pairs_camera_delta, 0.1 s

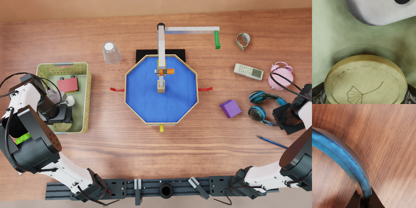R 494 76 883, 20 28 94, 36 87 -34, 7. L -376 70 895, 6 46 89, 100 -6 -3, 76. Camera 895, -1 -32 -95

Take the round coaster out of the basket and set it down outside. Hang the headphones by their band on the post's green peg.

R: position x=-11 y=-46 z=-47 rotation rx=+7.0 ry=+5.0 rz=-6.9 grip=-7 | L: position x=+7 y=-32 z=-68 rotation rx=+3.8 ry=-2.6 rz=-0.8 grip=-41
